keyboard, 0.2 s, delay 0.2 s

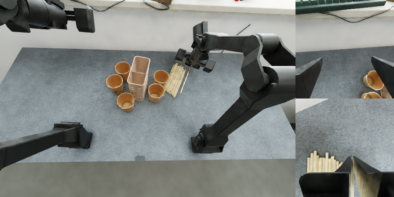R 264 497 428, 18 92 35, 91 -1 -41, 2. L -235 259 390, 5 66 75, 100 -1 -5, 86. Camera 546, 4 91 41, 100 -5 0

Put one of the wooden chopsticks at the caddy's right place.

R> d1 r1 x2
